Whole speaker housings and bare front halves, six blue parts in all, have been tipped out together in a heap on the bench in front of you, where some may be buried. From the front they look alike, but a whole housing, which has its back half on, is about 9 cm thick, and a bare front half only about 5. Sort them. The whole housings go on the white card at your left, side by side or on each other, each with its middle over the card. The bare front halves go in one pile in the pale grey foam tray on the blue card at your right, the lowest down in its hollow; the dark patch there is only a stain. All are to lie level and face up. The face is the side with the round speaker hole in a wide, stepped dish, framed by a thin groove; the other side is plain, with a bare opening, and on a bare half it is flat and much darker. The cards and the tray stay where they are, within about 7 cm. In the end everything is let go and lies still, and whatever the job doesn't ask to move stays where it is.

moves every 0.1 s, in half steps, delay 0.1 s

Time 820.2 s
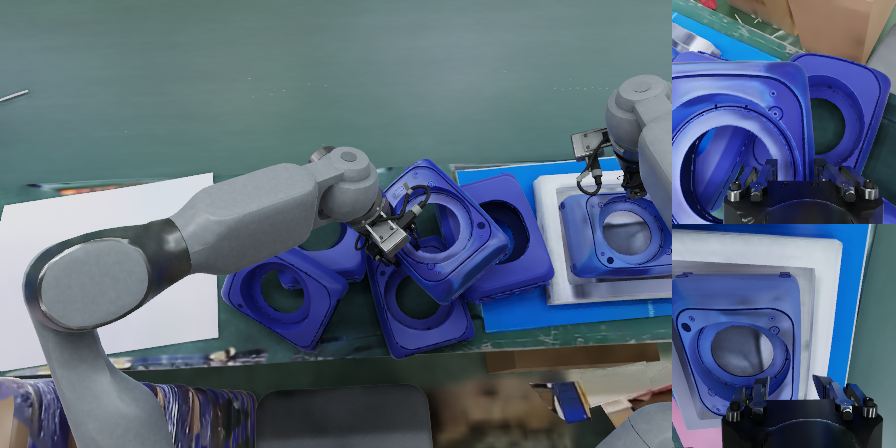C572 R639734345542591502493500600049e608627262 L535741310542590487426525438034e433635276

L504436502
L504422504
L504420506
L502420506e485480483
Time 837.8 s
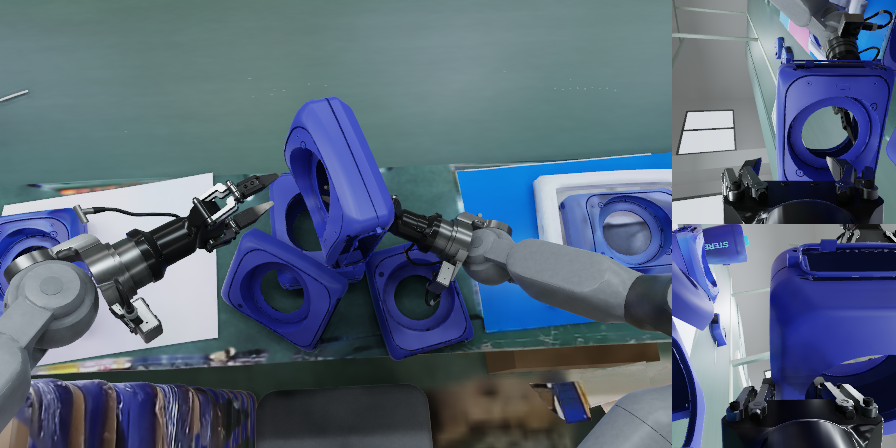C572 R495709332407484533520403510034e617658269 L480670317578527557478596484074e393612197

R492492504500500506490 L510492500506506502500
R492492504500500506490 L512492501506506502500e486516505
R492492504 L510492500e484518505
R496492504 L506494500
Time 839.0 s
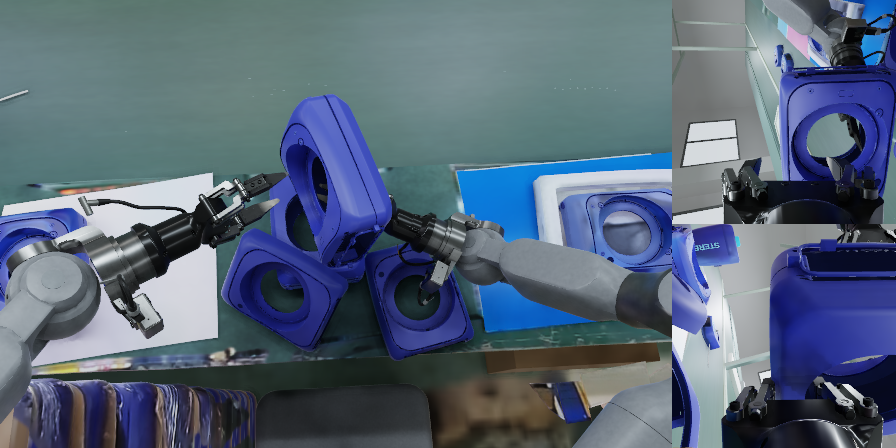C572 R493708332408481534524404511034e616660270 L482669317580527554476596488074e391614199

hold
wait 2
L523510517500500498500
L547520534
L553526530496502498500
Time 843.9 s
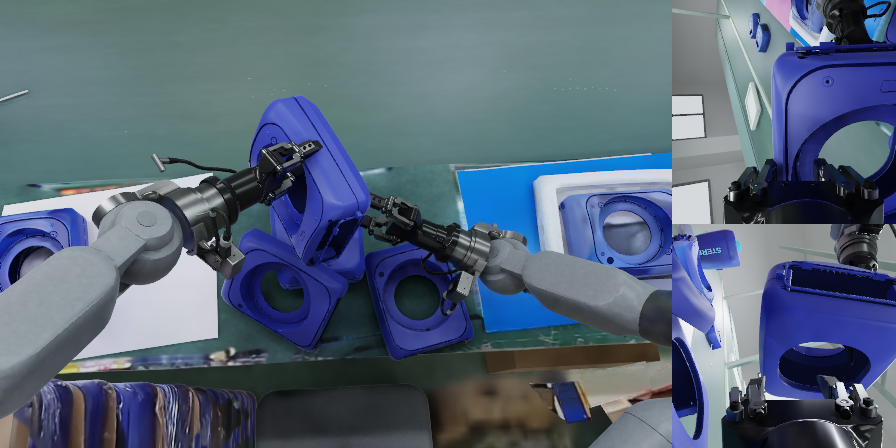C572 R505710328408481533524404511059e624660262 L494682339568542560469591473034e408603224

R543508476496502490528 L435516531487478519490
R521504473495502482528 L435516529485478517490
R503494468495500478519e537476436 L433516529485478517490
R497496468493502476505e535480435 L431516529485478517490
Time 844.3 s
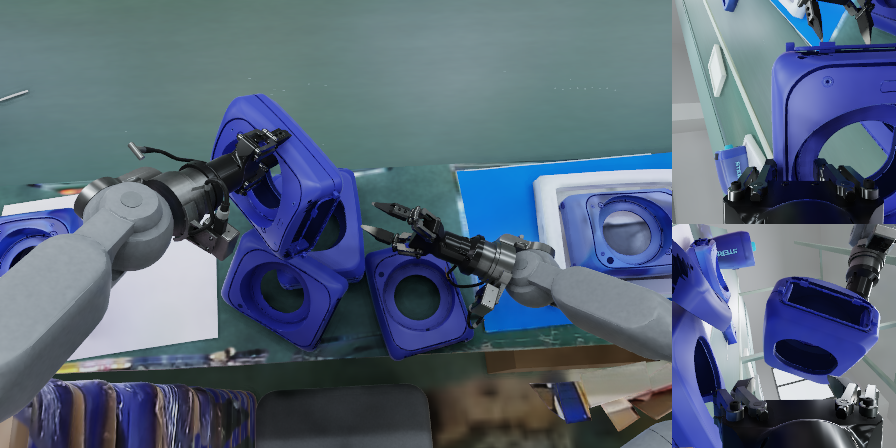C572 R513713322407491534515402514084e631657252 L481685344551557564463582457034e414599222

R491490472493502476500 L431518527483478517490
R483490469493500476500 L431518525483476517490
R483490469493500474500 L433520525483476517490
R485490469491500474500 L433526521483478517490
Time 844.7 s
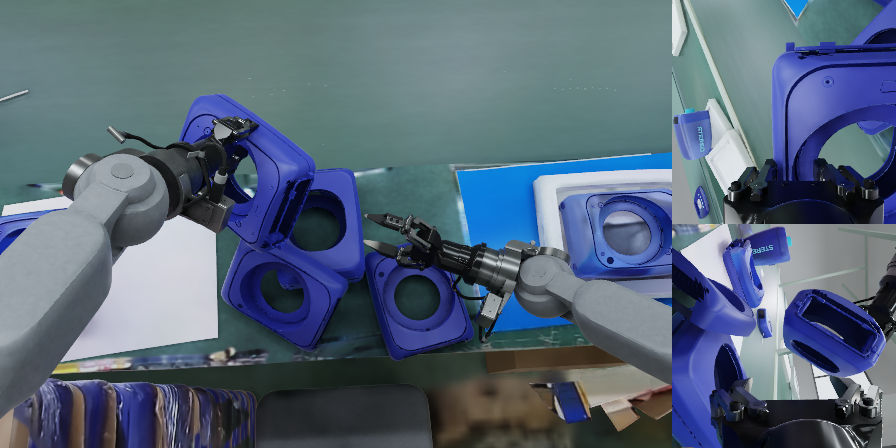C572 R511713317407512535495402520086e636653241 L467689349533570563462571441034e421596224

R483488469493500476500 L431528519481478515490
R483492469493500474500 L429528519481478515490
R485494469493500474500 L429528519481478515490
R483492469493500474500e499476484 L429528515481478513490
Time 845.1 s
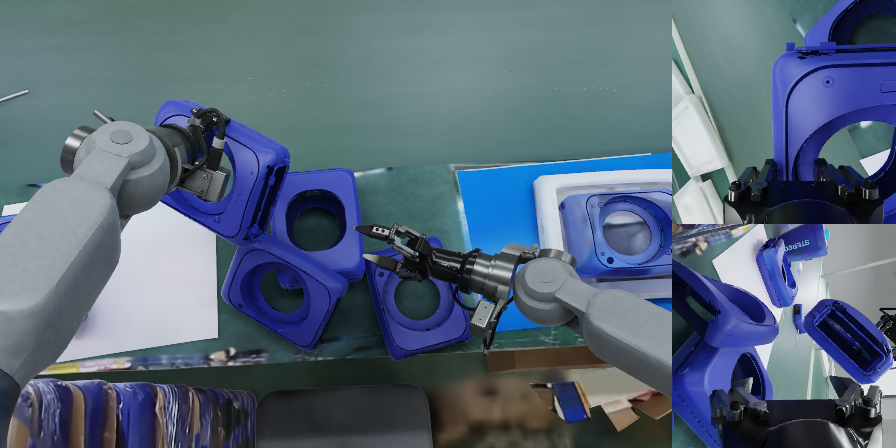C572 R509713311412532535476407527086e637648234 L454695352515581557465558427034e427595229

R483494467493500472500e492468494 L431530513481478513490e506516542
R481490467495500474500 L429532515479478513490e502522548
R483492469493500474500 L437534513479478511490
R483496469493500472500 L435534513479478511490
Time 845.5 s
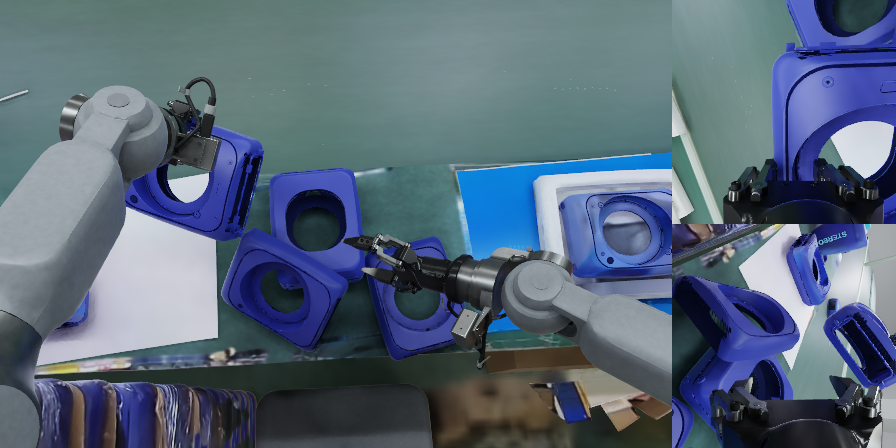C572 R506713305421552533458415533086e635640233 L440701355499589546473544414034e430598238

R485494471493500472500 L435538511480478509490
R485496469493498472500 L431540513480476509490e495540560
R485496471493498472500 L434542509478476509490e491548562
R485496471493500472500 L441542511480476507490
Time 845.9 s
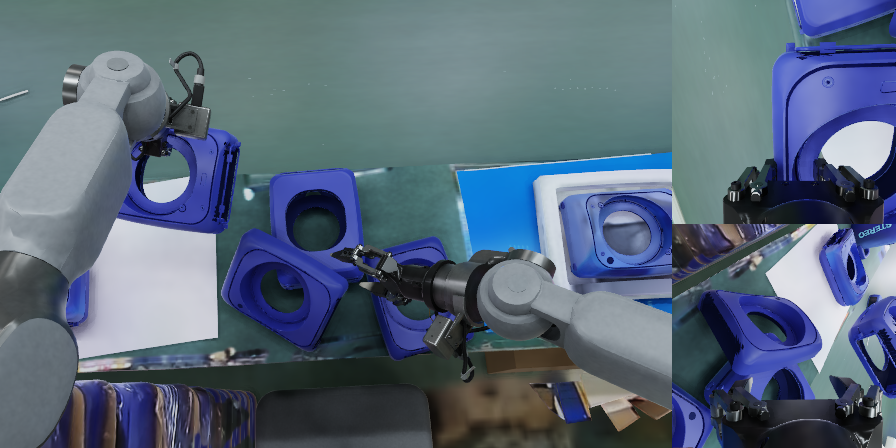C572 R503713299434569529442428538086e626626236 L427708356487594530486528405034e432604249

R487494473495500472500 L442544509480476505490
R487494475495500472500 L442548507478478505490
R487494475493500472500 L440552507480478505490
R487494475493500472500 L444554508482480505490e491576562
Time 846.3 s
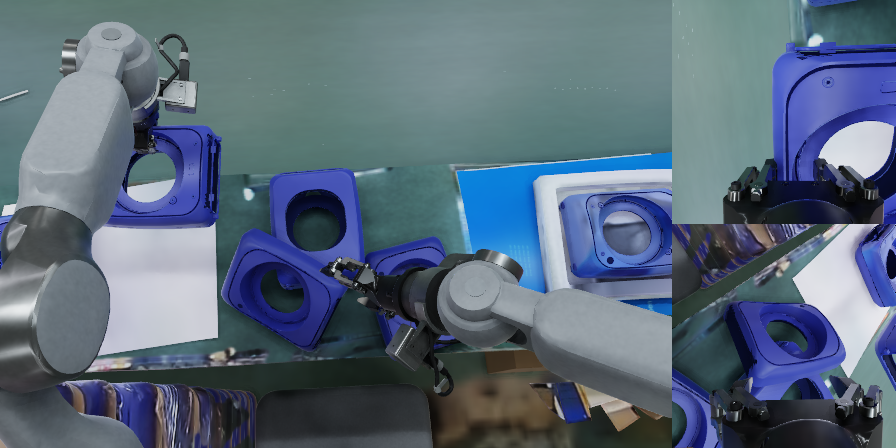C572 R501713292450583525429444543086e613613239 L417717358480597513501514401034e433615262

R485494477493500472500 L452558504484482505490e488574554
R485494477493500474500e427458515 L460564502486484503490
R485500479495502474500e427466517 L470568499488490503490
R485508479495502474500 L474570499492492502490
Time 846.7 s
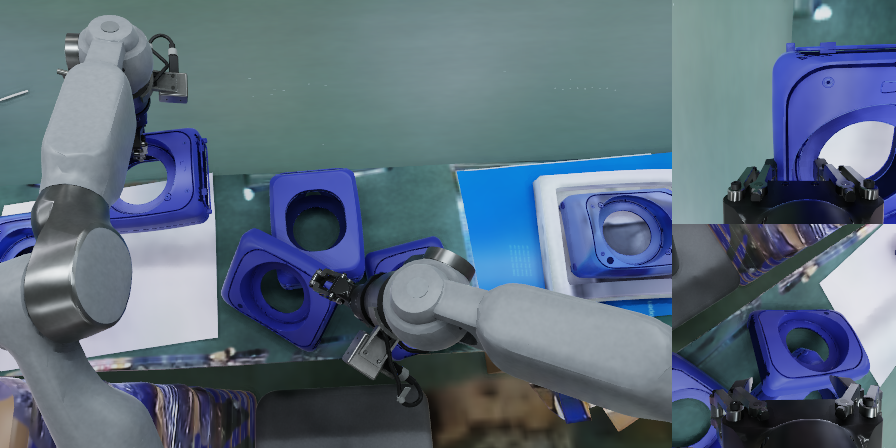C572 R499713287468593520419463546086e599603241 L408729359477597500513503401034e432628272

R489508487497500486500 L484544495494496502490
R492510494496500492500 L488538493
R494516492496500490500 L490538496
R492518492497500488500 L490544492
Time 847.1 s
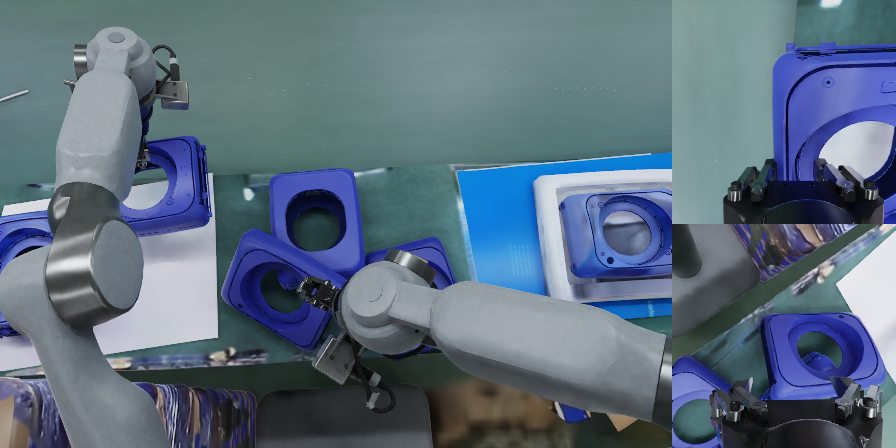C572 R497715284479596517416473547086e588599244 L406738359477597497515501401034e432635276

R494512494498500492500 L492534490
R496512498 L494526492
R498514500 L494524494
R498516500 L494524492e486514501
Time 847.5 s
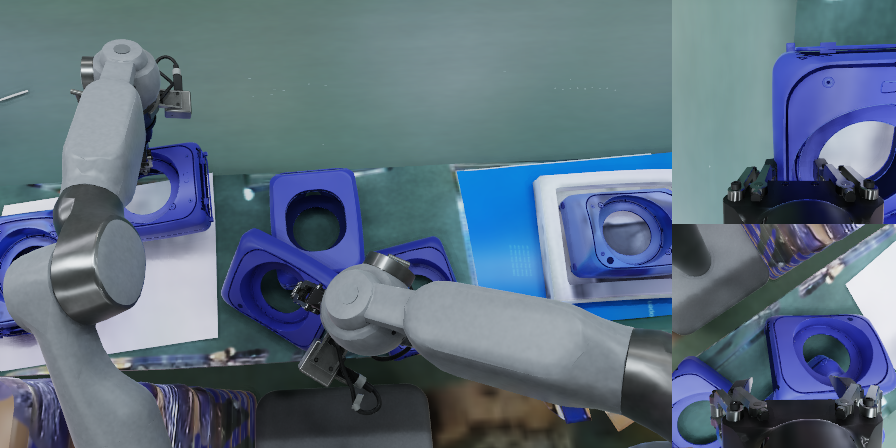C572 R496718283483597516415477547086e583598246 L405744359477597497515501401034e431638277

R500514500e501512520 L496520492e486512499
R500512498e503514520 L500516492
R498508496498500498500 L500514494
R498506498 L496514494
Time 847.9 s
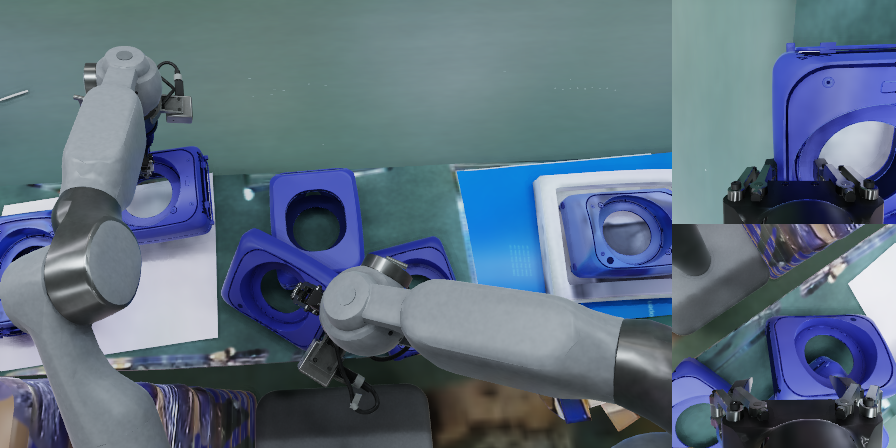C572 R496721283484597516415478547086e582600249 L404747358477597497515501401034e429640277

R498508500 L496514494
R498508500 L496514494
R500506500e505510514 L496510494
Re507510512 L496506494
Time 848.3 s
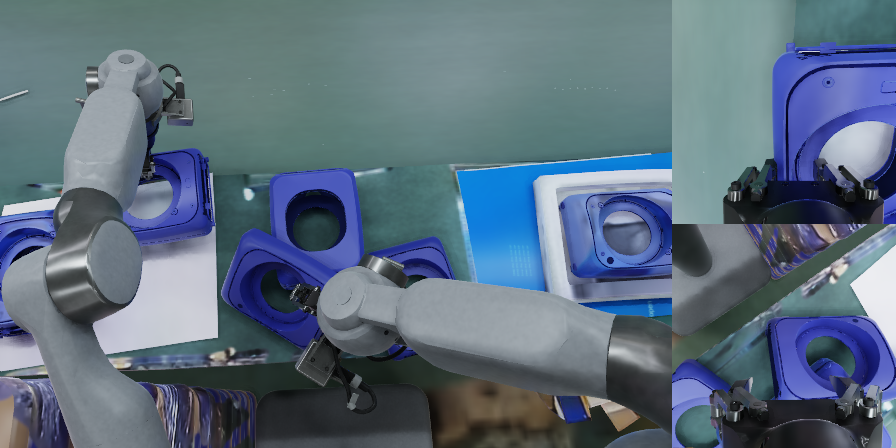C572 R496722283484598516415479548086e582600250 L404749358476597497515501401034e429641277

L496504494
L498504496
L498502496
L498502496
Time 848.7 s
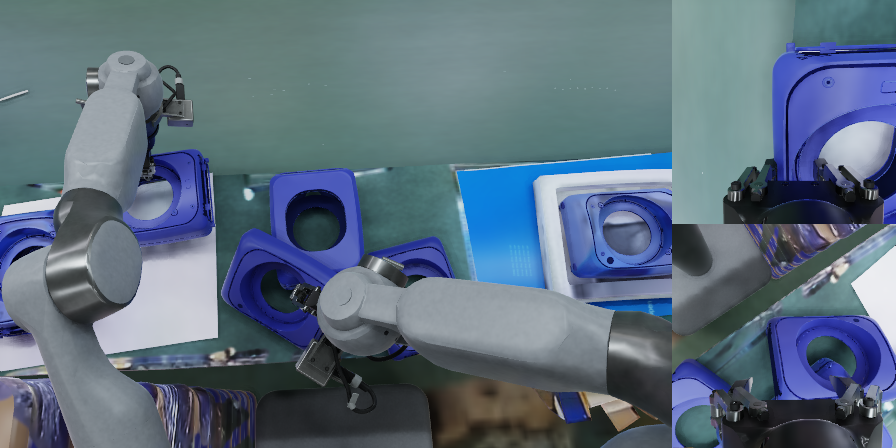C572 R496722283484598515415479548086e582601252 L404749358477597497515500401034e429641277

L498502496
hold
L488510493
L480520489
L482526489
L490528492
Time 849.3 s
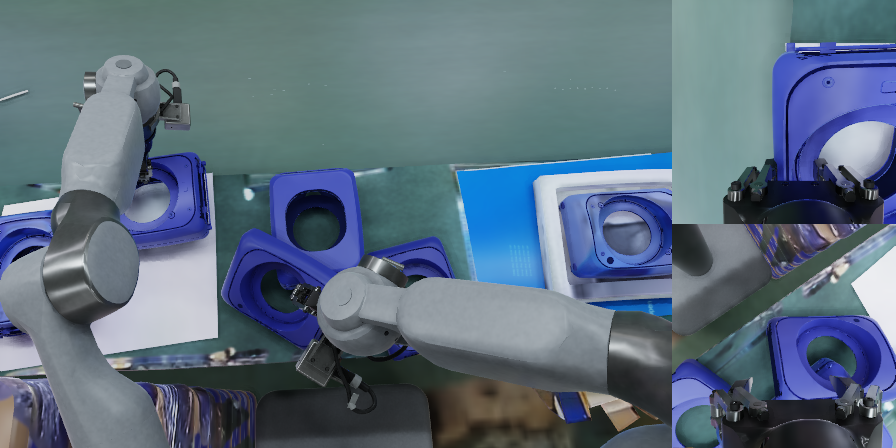C572 R496722283484598515415479548086e582601252 L402751357476597497515500401034e428642277

L498522498
L498516498
L498508500500500498516
L500502502500500498516
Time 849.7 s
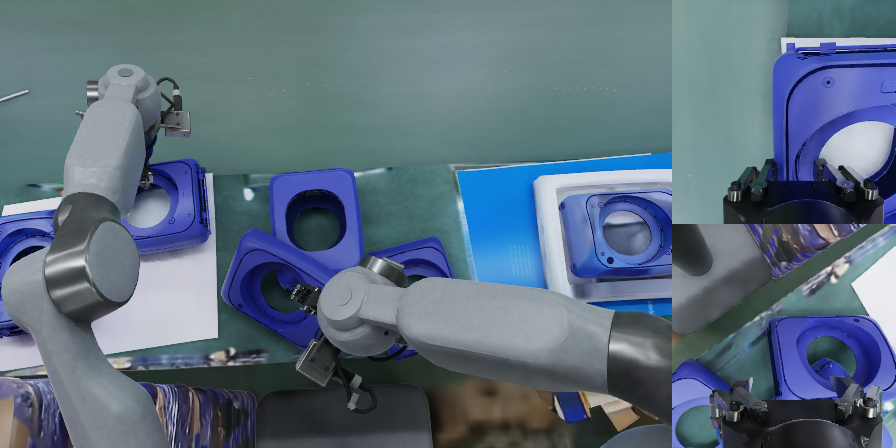C572 R496722283484598515415479548086e582601252 L401755356476597496515500401034e427643278

L500500502502500500513
hold
L502504498
hold
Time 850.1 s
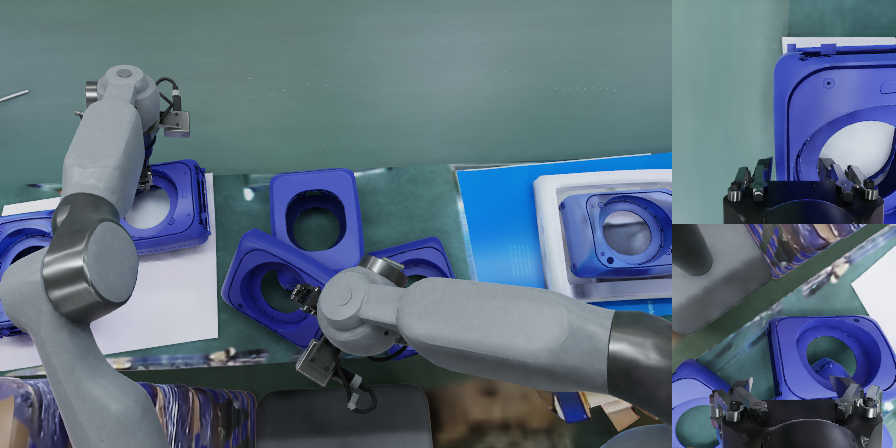C572 R496722283484598515415479548086e582601252 L401755356476597497515500401048e427643277

hold
L508472500
L514440503
L516408507
L516396507
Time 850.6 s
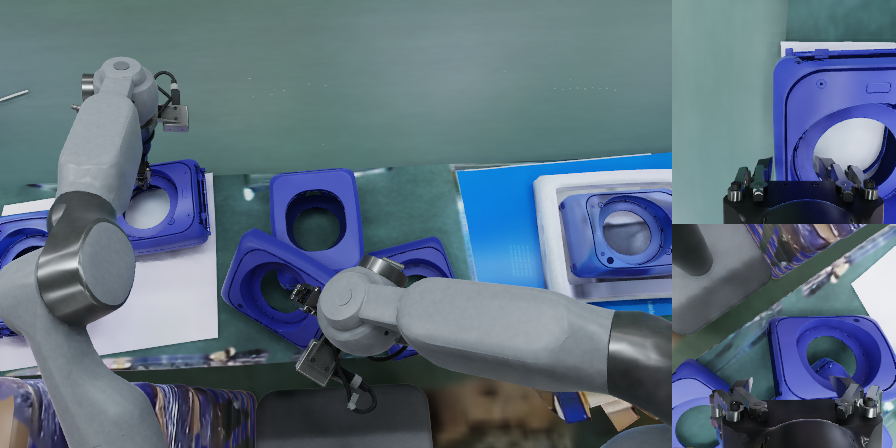C572 R496722283484598515415479548086e582601252 L403748356477597496515500401048e428639276

L510410504
L506426504
L502460502
L500486504
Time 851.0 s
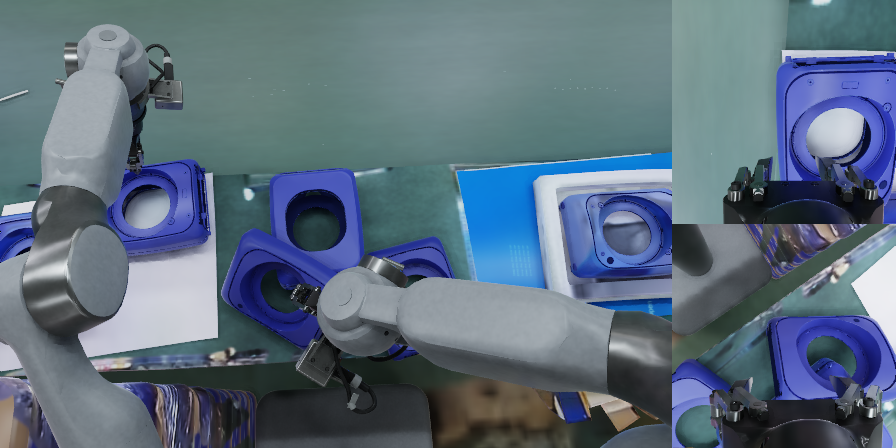C572 R496722283484598515415479548086e582601252 L405732356477597497515500401048e429632273

hold
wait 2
R496528506
R492558510500502502500
R494562506
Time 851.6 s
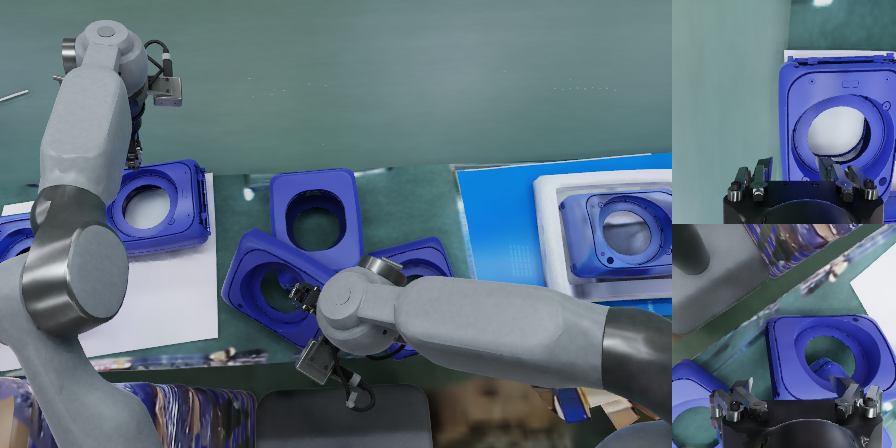C572 R495725284483597516415478548086e581603254 L405731357476597497515501401048e429631273

R494562506e486536551
R490562510e488542556
R490558506
R494532504
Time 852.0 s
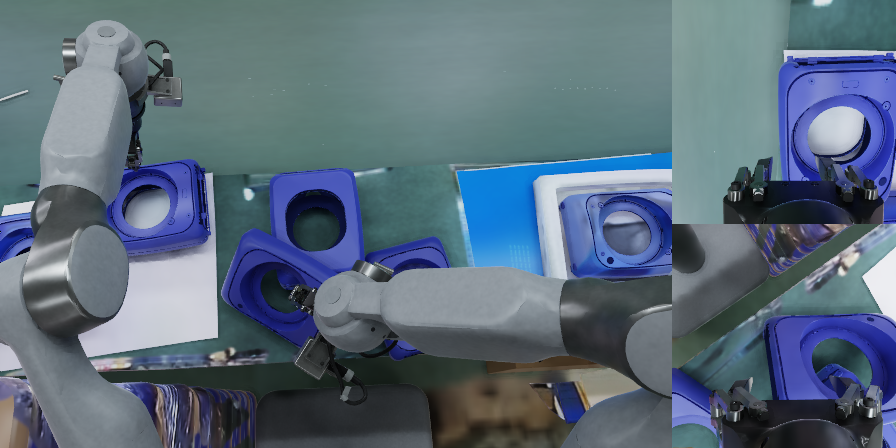C572 R493738286484597516415478548086e577609264 L405731357476597497515501401048e430631273

R496526504
R494528508e497524524
R496530504e499528526
R494522502
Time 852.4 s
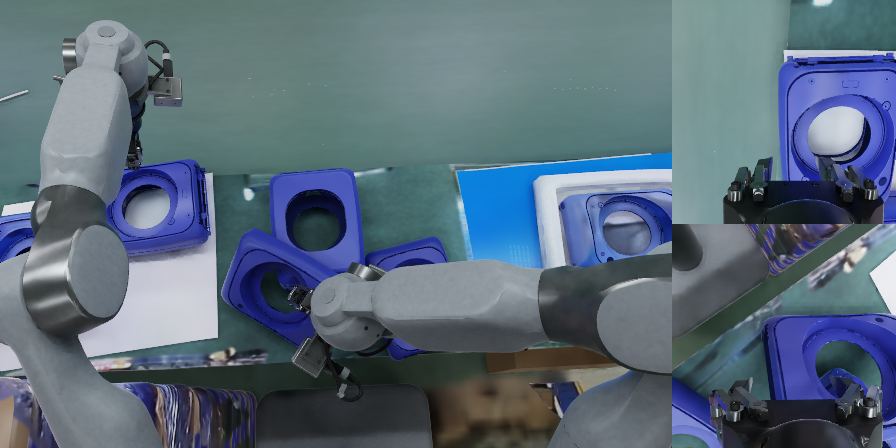C572 R493744286484597516415478548086e575613269 L405731357476597497515501401048e430631273

R494516504
R496514504
R498512504
R498512504e505516512
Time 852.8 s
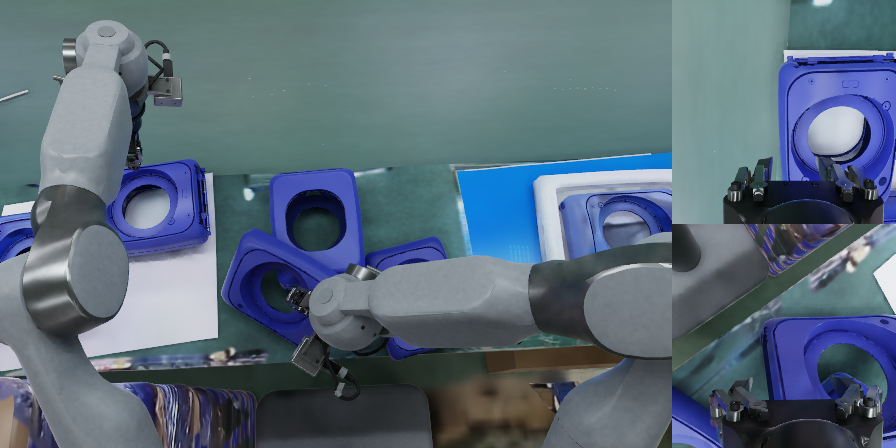C572 R492747287484597515415478548086e574616272 L405731357476597497515501401048e430631273

R498512504e507518512
R498510502
R498508504
R498504504500500502460
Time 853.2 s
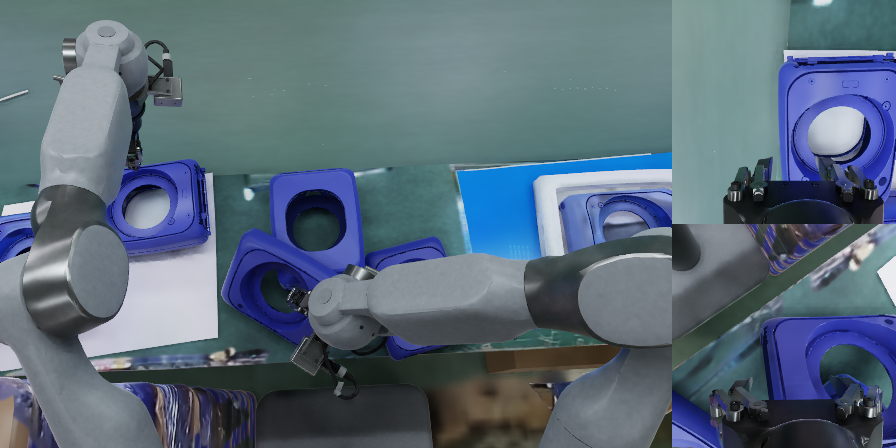C572 R491750287484597515415478548086e574619274 L405731357476597497515501401048e430631273

R498502502500500502460
R500502500500500502460
R498502500500500500460
R500500502500500500460
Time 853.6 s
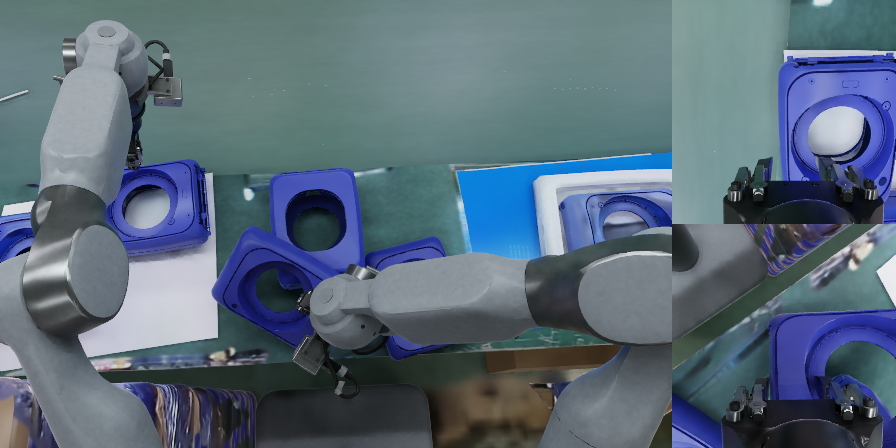C572 R491750287483597515415478548048e575619274 L405731357476597497515501401048e430631273

R500500502500500500460
R498500502500500500460
R498500502500500500460
hold
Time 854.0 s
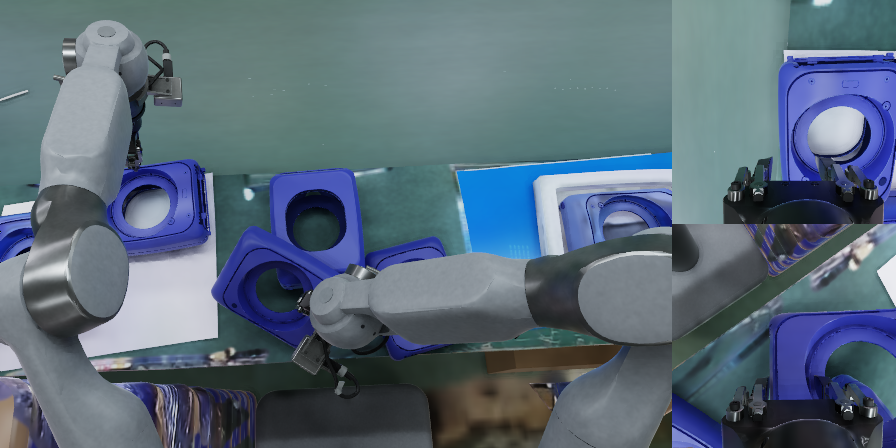C572 R491750287483597515415478548047e575619274 L405731357476597497515501401048e430631273

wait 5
R500480500
R500458500
R498430502
R500418502
R520434511502512508490
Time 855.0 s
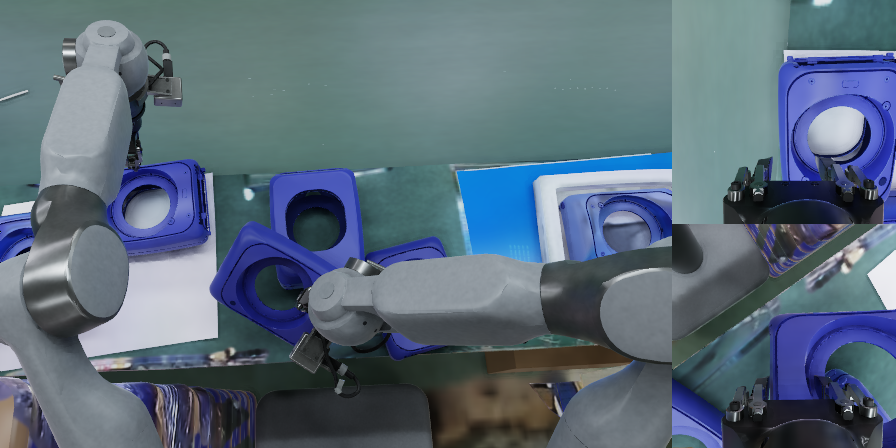C572 R492741287484598514415479548047e579615270 L405731357476597497515501401048e430631273

R541458518501524512490
R561484517499530512490
R565494515499532514490
R567498515499532514490
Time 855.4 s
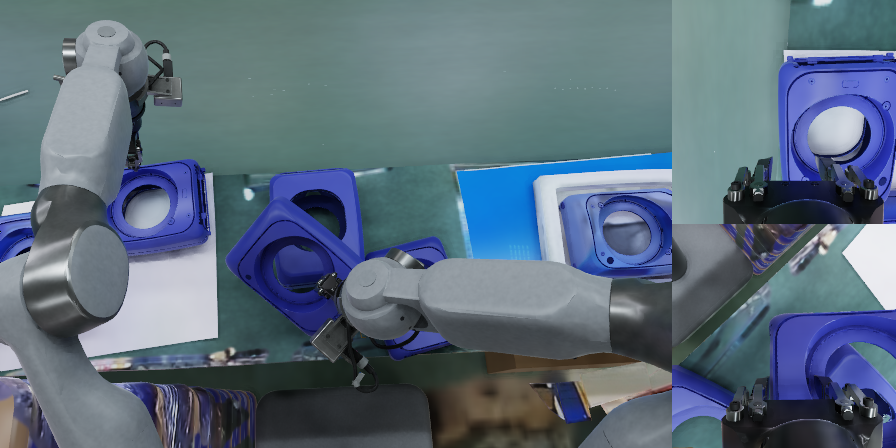C572 R501734291479596519427472562047e593614262 L405731357476597497515501401048e430631273

R567496515499532514490e574510451
R565496515499532514490e568508445
R567496519499532514490
R565498517499534514490
